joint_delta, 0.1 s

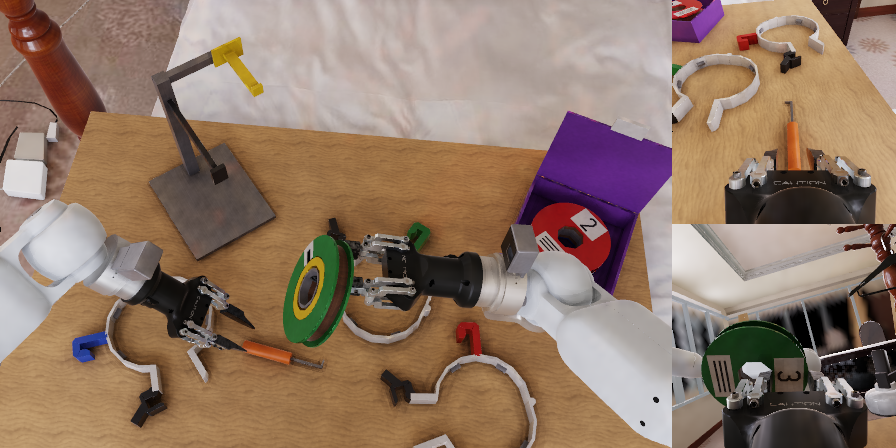R joints 19 47 -77 77 105 19 -69, 474 30 372, -14 97 19, 96 18 -23, 43. L joints 12 -32 27 -89 -26 9 72, 442 143 144, -7 -70 -71, -99 11 -1, 36. Camera 154 -41 1076, 47 8 -88, 16 -99 0

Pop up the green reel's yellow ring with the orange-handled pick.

R500500500500500500500457 L513475513505511502479500
